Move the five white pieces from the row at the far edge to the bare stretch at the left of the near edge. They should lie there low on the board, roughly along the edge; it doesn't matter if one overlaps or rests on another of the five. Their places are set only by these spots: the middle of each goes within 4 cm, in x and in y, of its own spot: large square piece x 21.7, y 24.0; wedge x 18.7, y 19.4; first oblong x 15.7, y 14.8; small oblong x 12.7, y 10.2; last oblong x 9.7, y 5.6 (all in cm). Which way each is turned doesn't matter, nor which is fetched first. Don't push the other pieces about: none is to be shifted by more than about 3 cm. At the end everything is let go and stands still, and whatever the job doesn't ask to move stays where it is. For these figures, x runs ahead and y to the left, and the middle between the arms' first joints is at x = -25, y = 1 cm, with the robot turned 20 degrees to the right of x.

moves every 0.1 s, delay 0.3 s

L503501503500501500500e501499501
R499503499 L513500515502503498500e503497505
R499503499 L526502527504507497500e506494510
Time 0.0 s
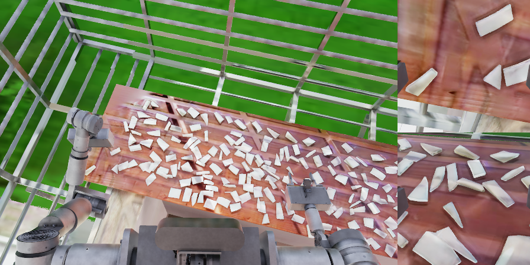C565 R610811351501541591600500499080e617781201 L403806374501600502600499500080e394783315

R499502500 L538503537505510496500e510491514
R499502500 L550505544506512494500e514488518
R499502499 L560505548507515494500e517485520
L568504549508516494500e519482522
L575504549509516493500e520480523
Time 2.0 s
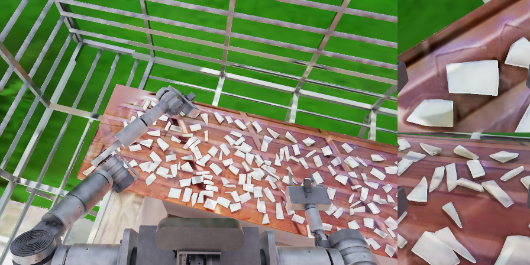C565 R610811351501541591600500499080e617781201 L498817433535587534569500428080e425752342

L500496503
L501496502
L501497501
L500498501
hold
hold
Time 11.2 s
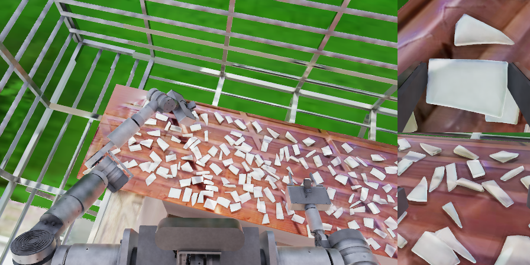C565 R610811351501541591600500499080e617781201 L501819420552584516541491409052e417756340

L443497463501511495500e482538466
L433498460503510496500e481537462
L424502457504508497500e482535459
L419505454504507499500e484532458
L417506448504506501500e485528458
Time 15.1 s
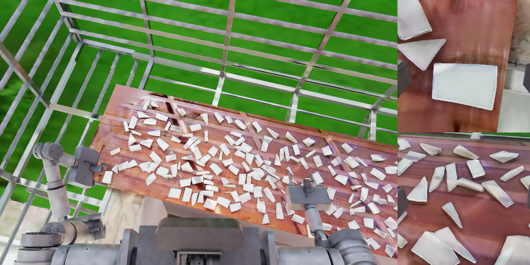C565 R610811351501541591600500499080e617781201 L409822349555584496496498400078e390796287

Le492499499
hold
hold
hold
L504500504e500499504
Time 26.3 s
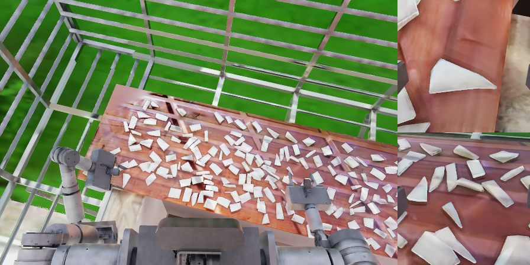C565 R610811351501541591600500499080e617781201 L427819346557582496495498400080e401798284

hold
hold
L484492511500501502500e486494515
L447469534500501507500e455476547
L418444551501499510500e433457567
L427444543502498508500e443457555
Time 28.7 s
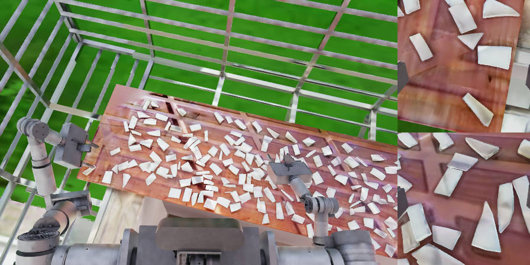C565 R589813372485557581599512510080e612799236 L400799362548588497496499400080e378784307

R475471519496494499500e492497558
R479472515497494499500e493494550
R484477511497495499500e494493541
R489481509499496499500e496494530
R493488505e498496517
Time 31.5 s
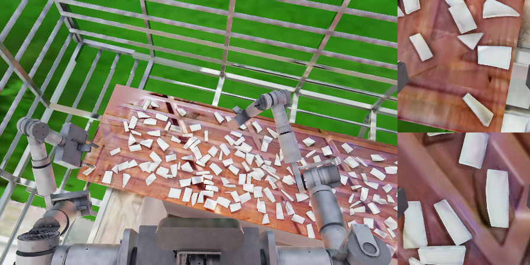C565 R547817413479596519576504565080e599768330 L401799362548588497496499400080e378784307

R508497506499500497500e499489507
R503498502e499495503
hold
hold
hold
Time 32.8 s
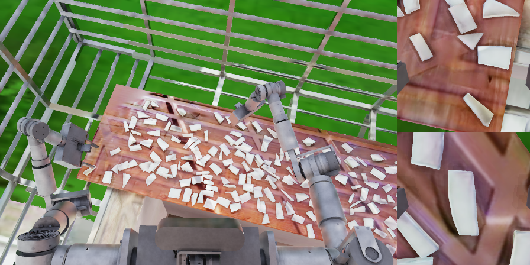C565 R552824419489598514580500560080e595759337 L401799362548588497496499400080e378784307

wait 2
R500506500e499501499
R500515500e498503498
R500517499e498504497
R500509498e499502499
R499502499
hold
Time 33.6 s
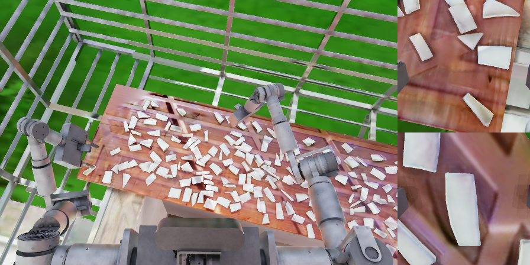C565 R552826419489598514580500559080e595760336 L401799362548588497496499400080e378784307

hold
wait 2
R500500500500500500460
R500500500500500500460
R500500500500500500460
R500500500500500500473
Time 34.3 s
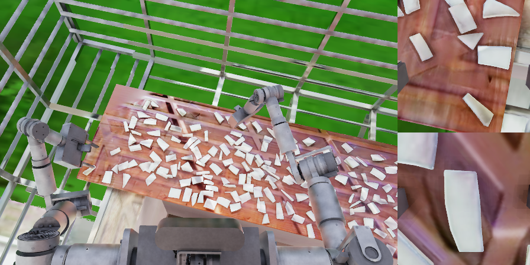C565 R552829419489598514580500560070e595761336 L401799362548588497496499400080e378784307

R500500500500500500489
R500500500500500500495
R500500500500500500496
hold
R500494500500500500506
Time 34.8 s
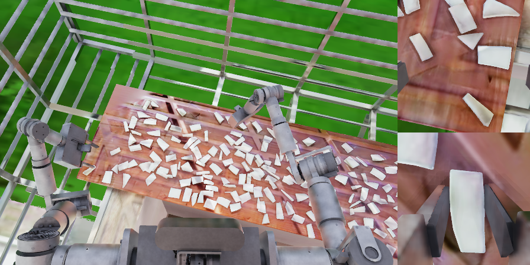C565 R552829419489598514580500560022e595761336 L401799362548588497496499400080e378784307

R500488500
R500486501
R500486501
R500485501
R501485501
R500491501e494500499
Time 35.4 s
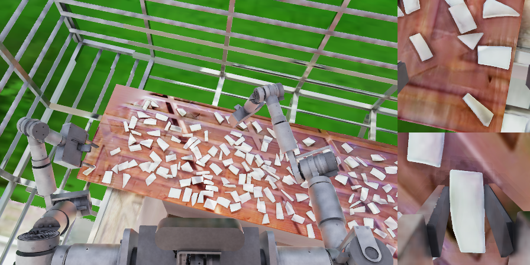C565 R552826418490599514580500560022e595760336 L401799362548588497496499400080e378784307

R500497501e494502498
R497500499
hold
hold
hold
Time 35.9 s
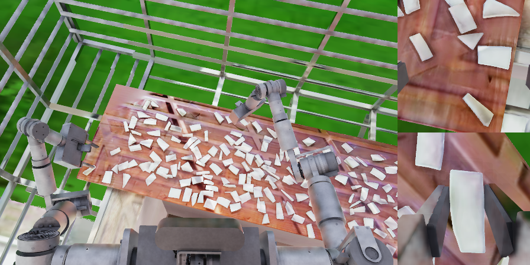C565 R552820419490598514581500559022e594759337 L401799362548588497496499400080e378784307

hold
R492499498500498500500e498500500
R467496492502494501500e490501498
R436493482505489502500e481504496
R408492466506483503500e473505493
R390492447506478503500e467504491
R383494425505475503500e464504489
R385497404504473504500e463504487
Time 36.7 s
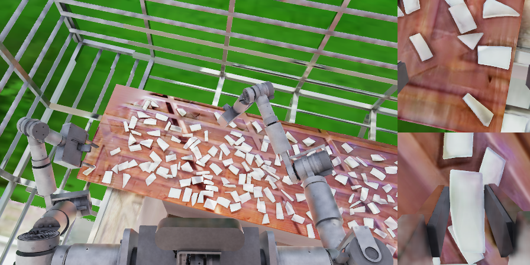C565 R533818413485597517573499569022e588760336 L401799362548588497496499400080e378784307

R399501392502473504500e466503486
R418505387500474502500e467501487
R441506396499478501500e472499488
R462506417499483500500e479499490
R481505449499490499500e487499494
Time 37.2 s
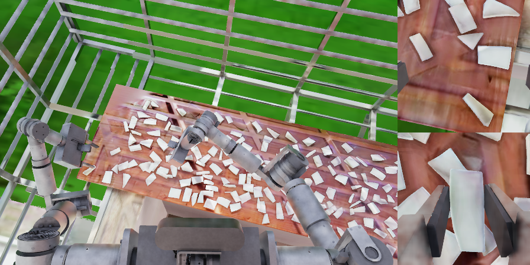C565 R476817368471595513535499594022e572762330 L401799362548588497496499400080e378784307

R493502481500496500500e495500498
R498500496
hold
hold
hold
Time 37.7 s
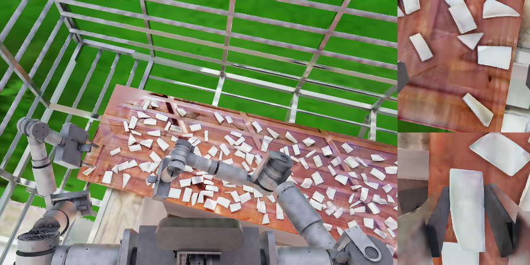C565 R461818338468595505515500599022e563762327 L401799362548588497496499400080e378784307

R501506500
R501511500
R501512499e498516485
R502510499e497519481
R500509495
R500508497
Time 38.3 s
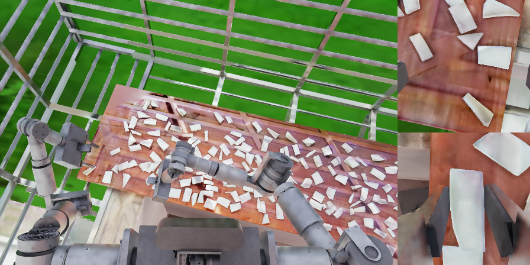C565 R461821338468595505514499599022e564763325 L401799362548588497496499400080e378784307

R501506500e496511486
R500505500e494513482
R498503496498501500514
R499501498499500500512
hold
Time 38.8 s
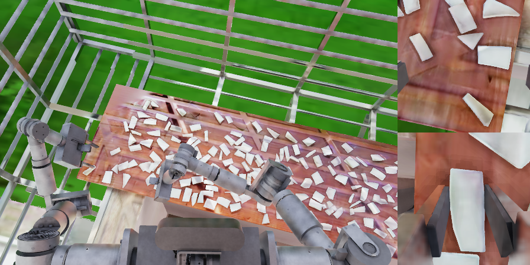C565 R462825338468595506514499599022e563770319 L401799362548588497496499400080e378784307

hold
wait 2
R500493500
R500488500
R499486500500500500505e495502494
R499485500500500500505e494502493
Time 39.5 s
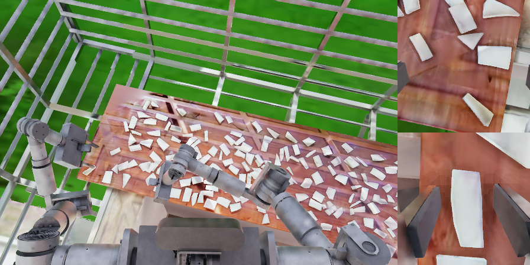C565 R462826337469595504515500599035e562771317 L401799362548588497496499400080e378784307

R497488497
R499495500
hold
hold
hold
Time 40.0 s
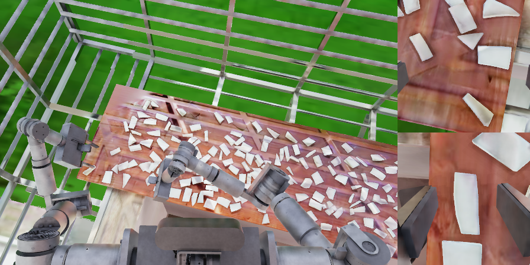C565 R462820337469595504515501599039e561771316 L401799362548588497496499400080e378784307

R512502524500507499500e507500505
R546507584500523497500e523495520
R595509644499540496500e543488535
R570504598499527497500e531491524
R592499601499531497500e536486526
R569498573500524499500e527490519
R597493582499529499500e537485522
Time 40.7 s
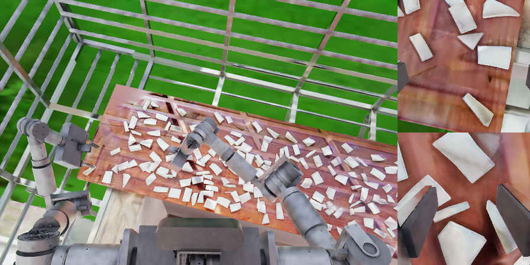C565 R484822374476596513548500588039e570768324 L401799362548588497496499400080e378784307

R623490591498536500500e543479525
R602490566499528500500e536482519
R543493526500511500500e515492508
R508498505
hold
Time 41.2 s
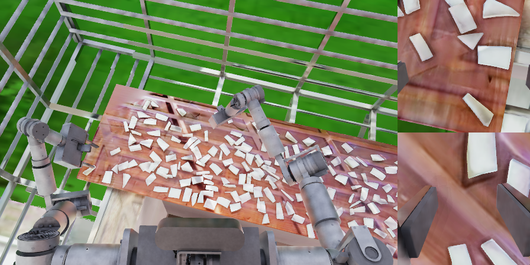C565 R535819417488597521587500549039e587761335 L401799362548588497496499400080e378784307

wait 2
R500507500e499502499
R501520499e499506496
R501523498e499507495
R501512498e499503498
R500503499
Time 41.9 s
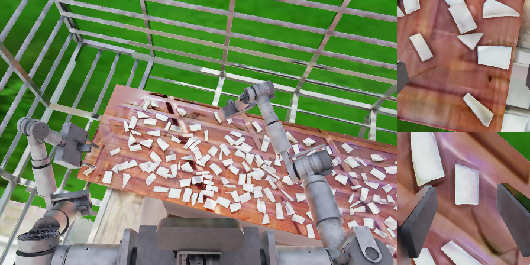C565 R541820422488597523590500544039e590759336 L401799362548588497496499400080e378784307

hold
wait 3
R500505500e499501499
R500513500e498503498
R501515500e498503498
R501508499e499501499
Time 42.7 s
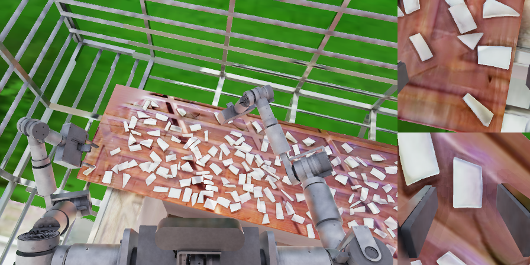C565 R541825421488597522590501544039e590761335 L401799362548588497496499400080e378784307

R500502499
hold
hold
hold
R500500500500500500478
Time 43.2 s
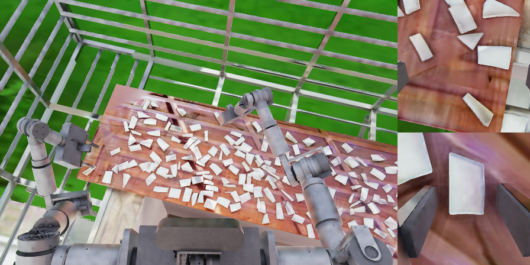C565 R541829421488597522590501544039e590762335 L401799362548588497496499400080e378784307

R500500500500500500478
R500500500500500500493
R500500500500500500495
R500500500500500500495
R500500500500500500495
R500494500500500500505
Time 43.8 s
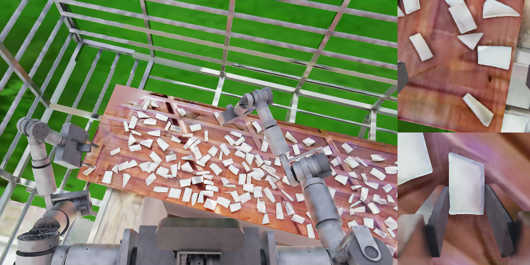C565 R541829421488597522590501544023e590762335 L401799362548588497496499400080e378784307

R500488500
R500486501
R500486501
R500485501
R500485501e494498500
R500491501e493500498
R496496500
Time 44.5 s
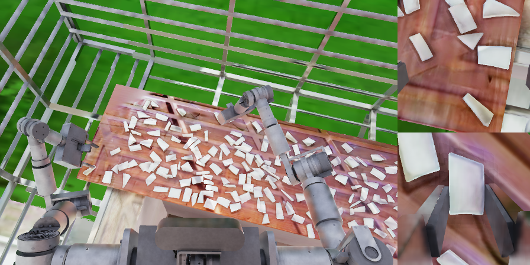C565 R541825420489597522589500545023e590761335 L401799362548588497496499400080e378784307

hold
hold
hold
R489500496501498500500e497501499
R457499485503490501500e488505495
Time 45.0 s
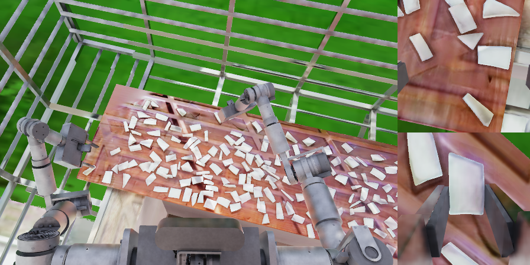C565 R541820421489597523590500544023e588761335 L401799362548588497496499400080e378784307

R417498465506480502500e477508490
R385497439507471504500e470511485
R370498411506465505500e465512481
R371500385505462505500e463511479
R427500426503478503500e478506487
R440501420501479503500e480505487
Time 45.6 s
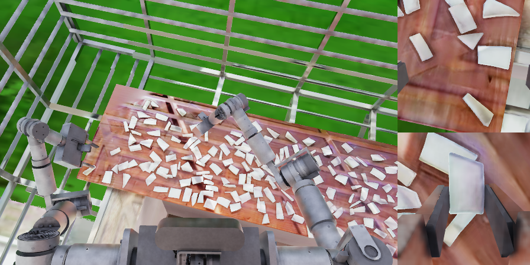C565 R510819407479594525575499566023e581764332 L401799362548588497496499400080e378784307

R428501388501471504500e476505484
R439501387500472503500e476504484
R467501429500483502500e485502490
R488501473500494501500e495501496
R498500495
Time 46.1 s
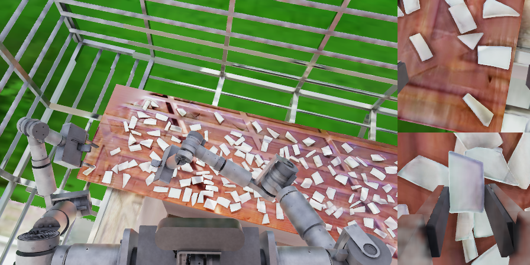C565 R461819355460591513530500595023e567768323 L401799362548588497496499400080e378784307

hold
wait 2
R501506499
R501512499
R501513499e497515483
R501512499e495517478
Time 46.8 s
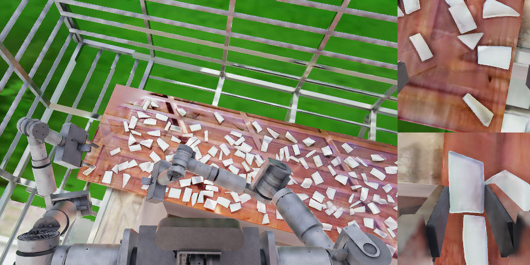C565 R452819337457590506515500599023e563768321 L401799362548588497496499400080e378784307

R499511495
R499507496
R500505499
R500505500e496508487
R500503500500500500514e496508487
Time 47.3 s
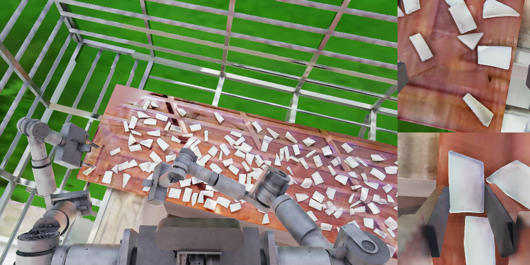C565 R453825336457590506515501599023e562774314 L401799362548588497496499400080e378784307

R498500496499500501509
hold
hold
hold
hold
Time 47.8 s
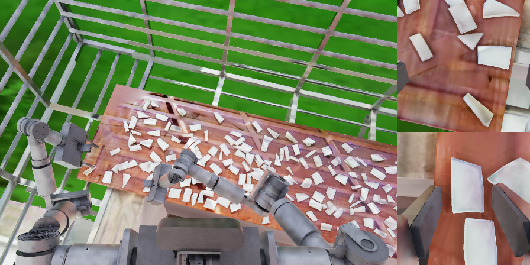C565 R453827337457590506515500599033e561776311 L401799362548588497496499400080e378784307

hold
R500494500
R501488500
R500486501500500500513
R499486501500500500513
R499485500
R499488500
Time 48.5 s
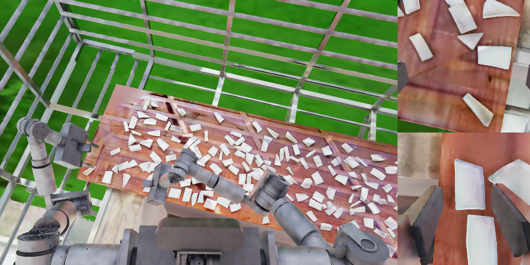C565 R453824336457590506515500599037e561776311 L401799362548588497496499400080e378784307

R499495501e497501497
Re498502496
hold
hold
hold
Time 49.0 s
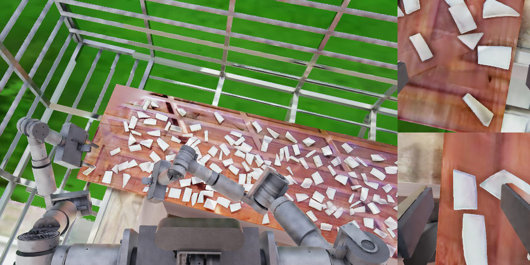C565 R453819337457590506515500599045e560774313 L401799362548588497496499400080e378784307

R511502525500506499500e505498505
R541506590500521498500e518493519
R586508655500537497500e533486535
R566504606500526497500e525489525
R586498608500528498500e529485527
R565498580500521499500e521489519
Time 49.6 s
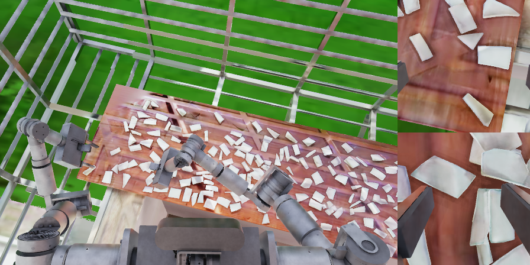C565 R465821361461591514535500594045e564772316 L401799362548588497496499400080e378784307

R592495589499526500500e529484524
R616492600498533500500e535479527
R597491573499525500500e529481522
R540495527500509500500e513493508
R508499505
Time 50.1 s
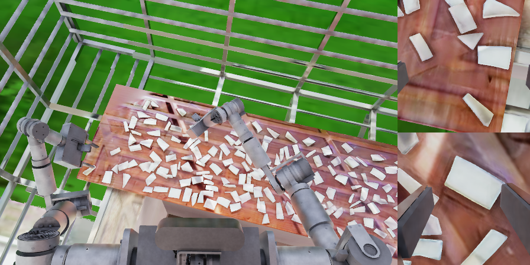C565 R509821414475592530576500565045e577766329 L401799362548588497496499400080e378784307

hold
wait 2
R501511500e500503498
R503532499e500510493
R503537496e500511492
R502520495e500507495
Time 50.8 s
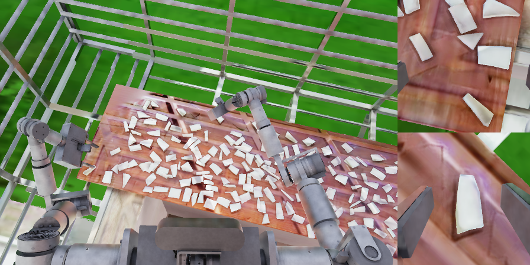C565 R527819427479592533585500553045e584762334 L401799362548588497496499400080e378784307

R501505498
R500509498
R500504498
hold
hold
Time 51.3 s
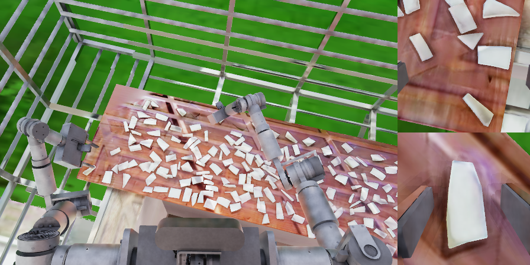C565 R528828427479592533585500552045e584764332 L401799362548588497496499400080e378784307

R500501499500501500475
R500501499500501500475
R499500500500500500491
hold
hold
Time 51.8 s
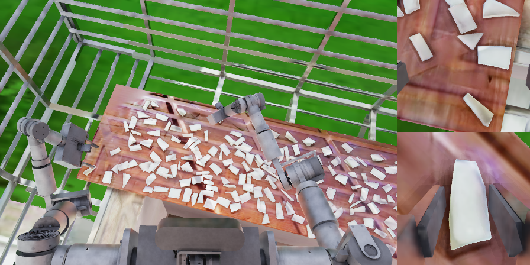C565 R527829426479592533585501552028e584765331 L401799362548588497496499400080e378784307

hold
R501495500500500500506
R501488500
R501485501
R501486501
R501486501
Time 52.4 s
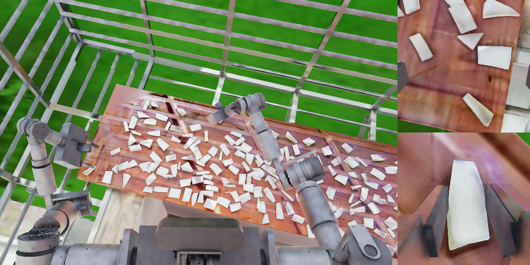C565 R527828426479592533585501552024e584764332 L401799362548588497496499400080e378784307

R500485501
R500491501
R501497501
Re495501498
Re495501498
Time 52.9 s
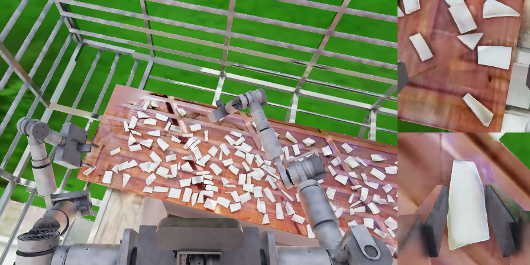C565 R527822426479592533585501553024e585763333 L401799362548588497496499400080e378784307

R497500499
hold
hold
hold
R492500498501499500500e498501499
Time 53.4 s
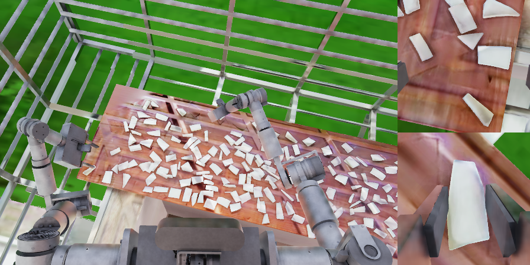C565 R528820426480592533585500552024e583763332 L401799362548588497496499400080e378784307

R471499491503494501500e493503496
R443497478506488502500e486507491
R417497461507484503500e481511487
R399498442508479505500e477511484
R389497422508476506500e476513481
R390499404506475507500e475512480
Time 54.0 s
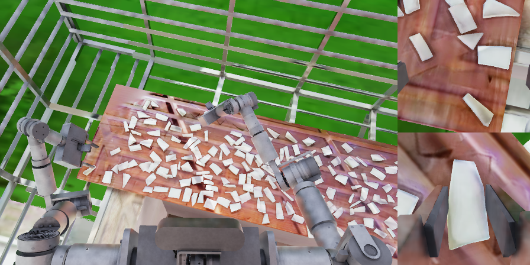C565 R511819420473589536579498562024e580765330 L401799362548588497496499400080e378784307

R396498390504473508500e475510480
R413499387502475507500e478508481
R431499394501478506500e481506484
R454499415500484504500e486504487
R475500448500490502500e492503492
